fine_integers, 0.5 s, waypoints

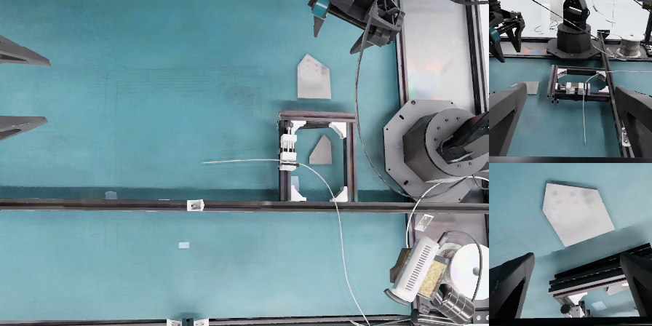R 183 -254 113, -19 9 -98, -41 -91 0, 64. L 4 184 299, 2 -100 -4, -100 -2 1, 64. Camera -162 3 810, 16 -13 -98, 0 -99 13
18292,-25403,11285,-30127,6400,3205,6372,382,18358,29860,12544,-12213,11966,6400

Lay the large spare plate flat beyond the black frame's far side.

18410,-25314,11411,-30106,6394,3161,6400,381,18348,29845,12524,-12201,11982,6400
